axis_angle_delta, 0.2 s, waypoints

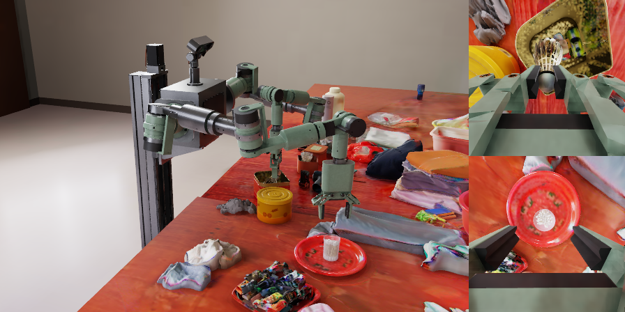R 693 -311 154, 0 0 -100, 91 41 0, 74. L 379 63 124, 1 0 -100, -10 100 0, 19. Base. Camera 903 -1720 874, -35 87 -34, 93 37 0

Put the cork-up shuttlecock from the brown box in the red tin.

right position: 0.0 0.0 0.0; rotation: 0.31 -0.93 0.18 0.1; gripper: 7.5
left position: -0.1 0.1 -0.2; rotation: 0.72 0.30 -0.62 0.4; gripper: 5.1
base: 0.0 0.0 0.0
